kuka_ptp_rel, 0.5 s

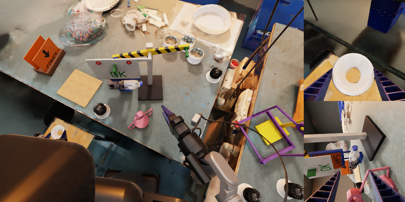R joints 25 -65 9 -128 7 -9 50, 345 -197 120, 80 55 -25, -19 -16 -97, 59. L joints 37 35 -19 -99 -93 27 -43, 212 399 -121, 84 23 -49, 27 -96 2, 81. Camera 146 -165 762, 35 4 -94, 11 -99 0

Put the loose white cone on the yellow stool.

R: PTP_REL {A1 13.24, A2 11.62, A3 -18.42, A4 -7.58, A5 -0.83, A6 17.77, A7 1.89}
R: GRIP(59.9)
L: PTP_REL {A1 -10.44, A2 -9.70, A3 -5.03, A4 27.27, A5 -7.98, A6 12.61, A7 -16.66}
L: GRIP(69.9)
